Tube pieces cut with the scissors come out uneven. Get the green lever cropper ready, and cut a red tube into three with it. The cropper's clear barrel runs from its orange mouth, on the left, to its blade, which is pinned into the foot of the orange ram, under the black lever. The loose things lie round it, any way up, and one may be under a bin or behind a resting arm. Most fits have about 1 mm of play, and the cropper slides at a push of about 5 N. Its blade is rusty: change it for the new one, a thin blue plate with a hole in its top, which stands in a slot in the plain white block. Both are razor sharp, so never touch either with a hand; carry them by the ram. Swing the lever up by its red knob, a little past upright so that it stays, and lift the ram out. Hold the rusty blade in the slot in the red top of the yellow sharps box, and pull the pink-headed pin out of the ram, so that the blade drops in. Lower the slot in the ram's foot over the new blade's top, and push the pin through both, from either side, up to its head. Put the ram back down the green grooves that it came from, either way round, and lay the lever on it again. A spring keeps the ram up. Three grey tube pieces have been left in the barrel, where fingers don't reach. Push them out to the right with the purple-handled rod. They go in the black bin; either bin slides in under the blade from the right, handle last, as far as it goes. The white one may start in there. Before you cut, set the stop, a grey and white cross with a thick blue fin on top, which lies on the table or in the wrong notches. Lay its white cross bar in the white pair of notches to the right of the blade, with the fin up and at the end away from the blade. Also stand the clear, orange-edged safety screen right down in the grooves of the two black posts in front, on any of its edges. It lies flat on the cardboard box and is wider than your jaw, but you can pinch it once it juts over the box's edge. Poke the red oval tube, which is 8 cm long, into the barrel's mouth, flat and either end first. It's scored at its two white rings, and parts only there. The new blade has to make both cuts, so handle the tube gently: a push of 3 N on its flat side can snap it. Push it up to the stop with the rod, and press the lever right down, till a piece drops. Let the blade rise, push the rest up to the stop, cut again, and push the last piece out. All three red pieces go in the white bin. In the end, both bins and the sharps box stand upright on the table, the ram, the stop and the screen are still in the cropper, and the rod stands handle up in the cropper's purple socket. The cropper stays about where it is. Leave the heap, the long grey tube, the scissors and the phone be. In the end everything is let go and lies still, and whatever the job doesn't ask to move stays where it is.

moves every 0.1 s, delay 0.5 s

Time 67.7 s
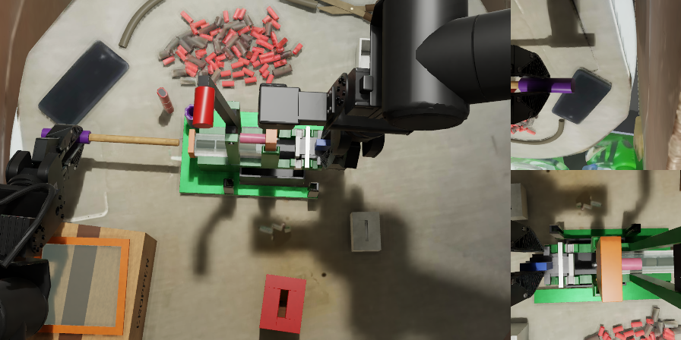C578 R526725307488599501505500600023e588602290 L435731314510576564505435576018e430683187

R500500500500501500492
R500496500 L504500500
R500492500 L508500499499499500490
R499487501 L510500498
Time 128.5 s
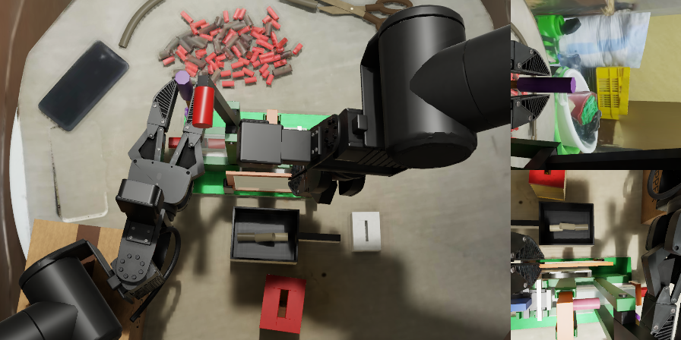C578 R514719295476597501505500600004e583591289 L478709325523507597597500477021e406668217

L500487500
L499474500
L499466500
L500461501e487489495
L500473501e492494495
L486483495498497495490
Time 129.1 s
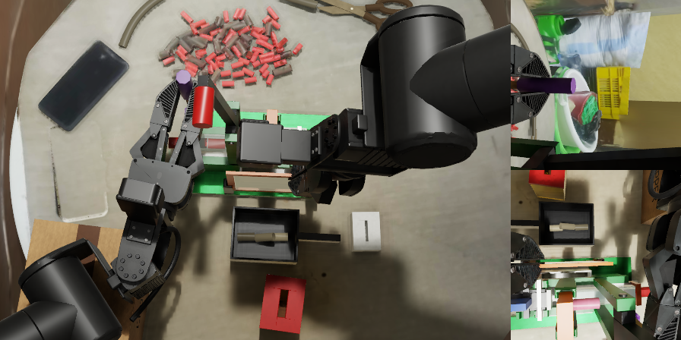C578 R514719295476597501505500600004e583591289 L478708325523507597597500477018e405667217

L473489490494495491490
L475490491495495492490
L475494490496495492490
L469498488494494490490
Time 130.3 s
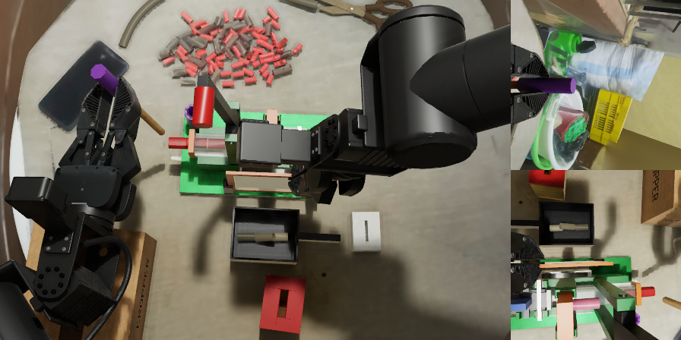C578 R514719295476597501505500600004e583591289 L455691318510519598595469496018e390653205

R503485498 L483517496491492486490
R507471498 L484518496490492486490
R505476502 L491511498494495492490
R499476504502501500518 L493508499496496494490
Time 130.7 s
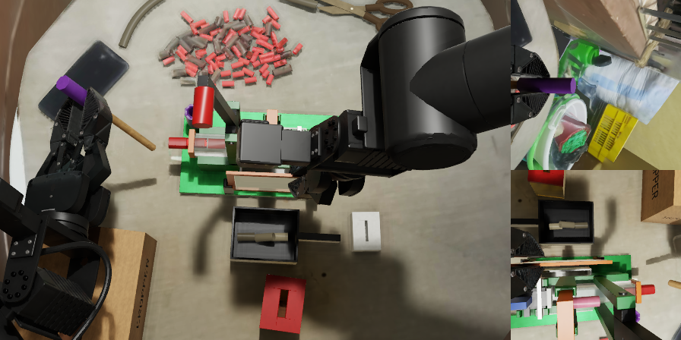C578 R514719295476597502505499600011e583591289 L448694316506527596590457507018e388651201

R496469503503501499518 L492514498494495491490
R493465506504501500513 L492514498494495491490
R493465506504501500505 L491513499494495491490
R493465505505501499500 L491514499493494491490
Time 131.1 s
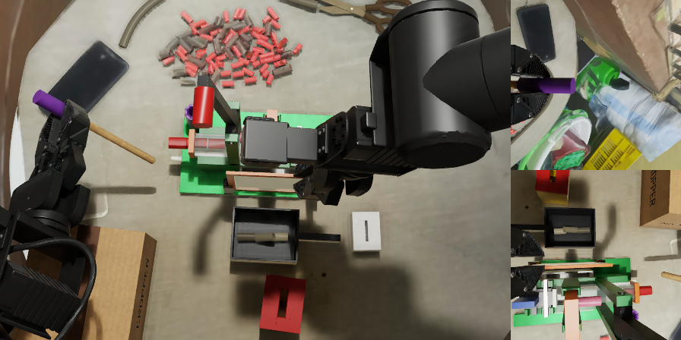C578 R515712295475597502505499600012e585586287 L441702315501540592578442524018e387650199

R492465506505500499500 L490514499493494492490
R491465505504500500500 L492514500494494491490
R491464505504500500500 L492514500494494490490
R492465505504500500500 L492514499494495491490
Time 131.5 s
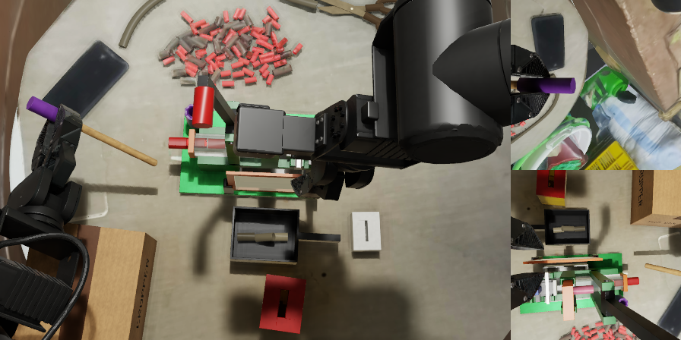C578 R514701296477597505507496600029e586579284 L438707314501547588569435534018e387649199

R491465506503500501500 L492513500494495491490
R489464507502500503500 L491514500493494491490
R489466507502500503500 L492513500494494491490e503505497
R488467507501500505500 L494513501494494491490e503506497
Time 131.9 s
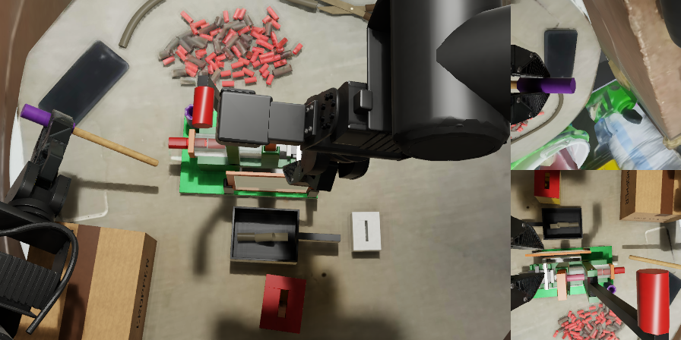C578 R511688297477597511508491599029e586571279 L435713314500555583556431546018e387649199

R485466508499499508500 L493515500493493490490
R486468508499499508500 L494513501494494491490
R486471508497499509540 L494513501495494490490
R485475507496498510540 L495513501494494490490
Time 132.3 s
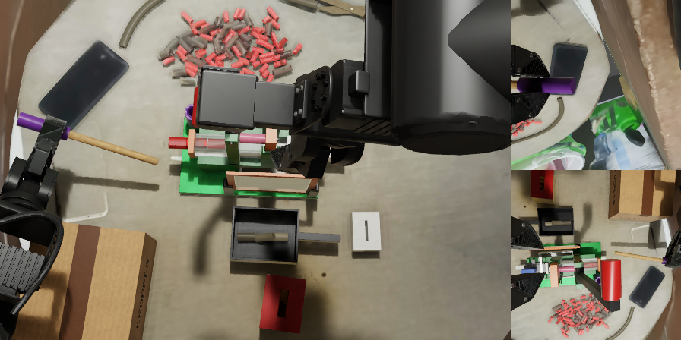C578 R507674299475596513508489599029e586564274 L432719314502563578542429557018e387649200

R486479508497499510532 L494512501495495492490
R492488504498500506514 L497506501497497496490
R493499503498500503505 L499505501498497497490
R490505502498500503500 L500506500497497496490
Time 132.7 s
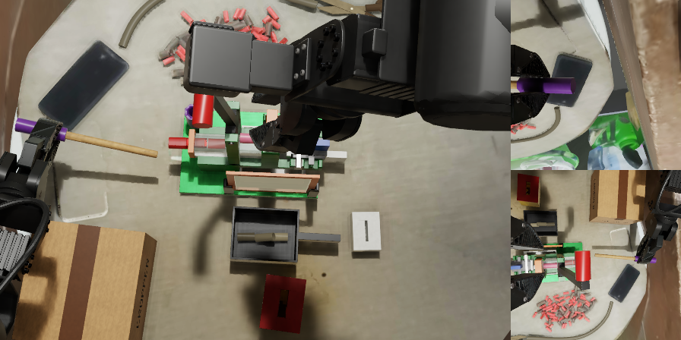C578 R500660301464593509507493600039e591563270 L430725314506570571524430567018e388651200

R491507501499500503500 L501505500497497496490
R493506501 L501504500498497497490
R494505500499499501500 L501503501499498497490
R494504500 L501504500498499497490
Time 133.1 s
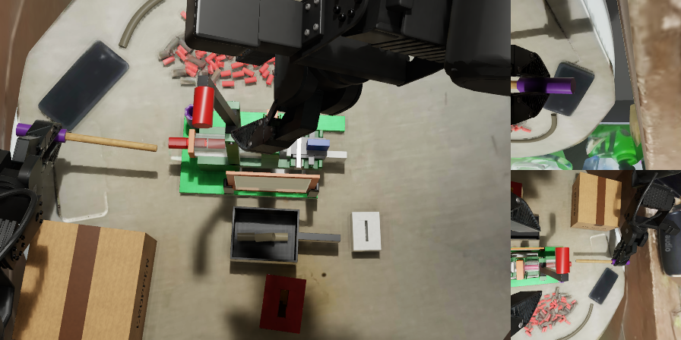C578 R496655303456589506506497600071e594564270 L429728315508573568515432572018e389652200

R494503501499500502500 L500504500498499498490
R494503501 L501504500499498498490
R496503501499500501500 L501502500
R498502500
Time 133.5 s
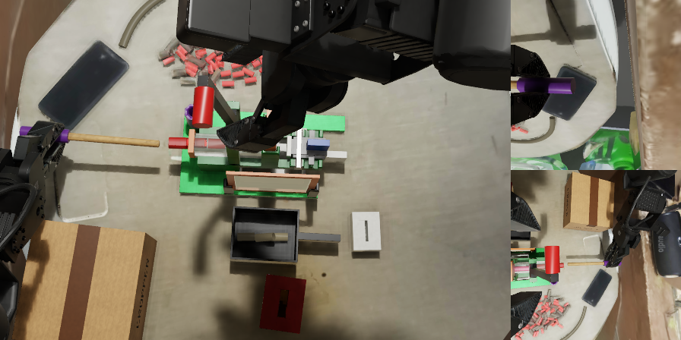C578 R493657304452588504506498600071e593566272 L429730315509575566508434574018e390654201

hold
hold
hold
hold
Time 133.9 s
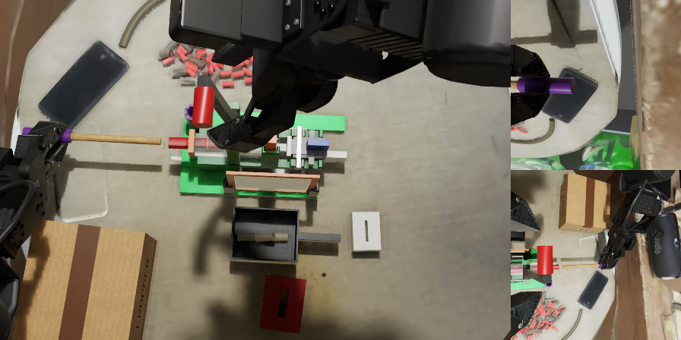C578 R490658304451587503505500600071e592567274 L430731315511576565505435576018e390654201

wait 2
R496508500
R491515501
R490520500
R490520500
R494515499
R497509499
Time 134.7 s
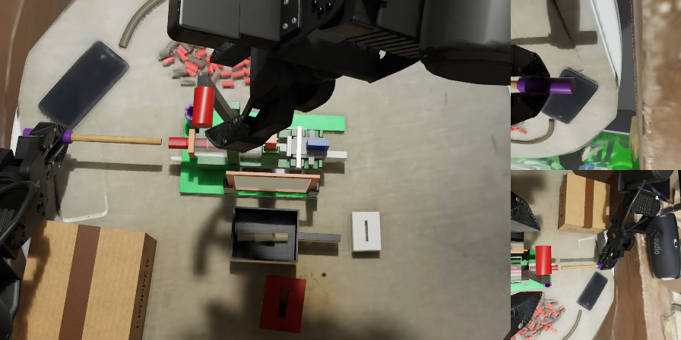C578 R489659304450587503505499600071e590568275 L430732315510576564505435576018e390654201

R499504501500500500470
R500502501500500500470
R500501500500500500478
R500500500500500500491
